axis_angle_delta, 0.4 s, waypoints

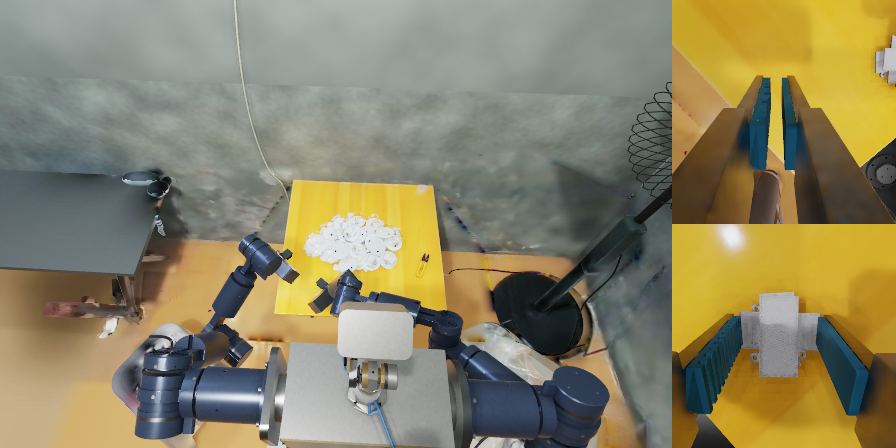R 412 124 24, 27 31 -91, 75 -67 -1, 40. L 470 242 97, 26 -22 -94, -66 -75 0, 6. Camera -151 49 1312, 56 3 -83, 5 -100 0

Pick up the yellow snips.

right position: -0.2 -0.6 2.4; rotation: -0.38 0.83 -0.41 0.7
left position: -0.1 -0.3 -0.1; rotation: -0.43 -0.84 -0.34 0.2; gripper: 0.7
